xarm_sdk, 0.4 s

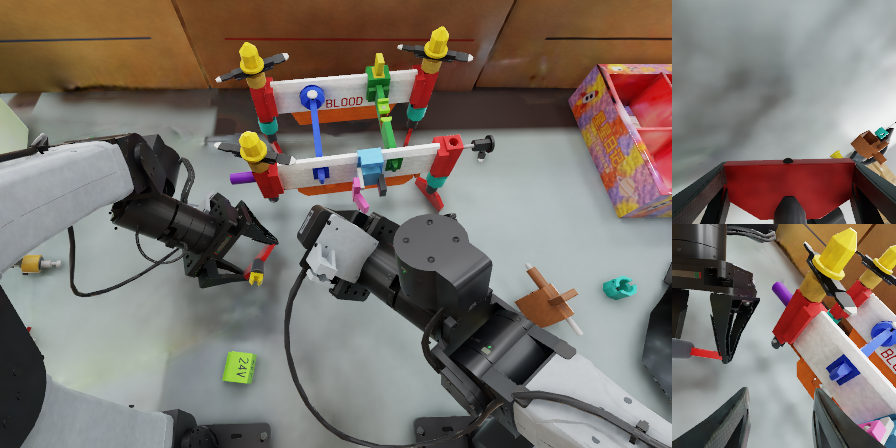R 262 18 162, 67 65 -36, 73 -50 46, 40. L 262 127 65, -10 -64 -76, 57 -66 48, 73. Camera 80 6 553, 43 -1 -90, -3 -100 0
right.set_servo_cartesian([261.9, 18.0, 161.8, 128.4, -54.1, 101.3])
right.set_gripper_position(348)
left.set_servo_cartesian([261.6, 127.1, 65.5, 147.5, 25.6, 25.6])
left.set_gripper_position(632)

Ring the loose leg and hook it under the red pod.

right.set_servo_cartesian([229.8, 43.4, 138.2, 124.3, -47.4, 115.1])
right.set_gripper_position(358)
left.set_servo_cartesian([264.1, 108.7, 84.9, 146.2, 31.4, 28.4])
left.set_gripper_position(284)
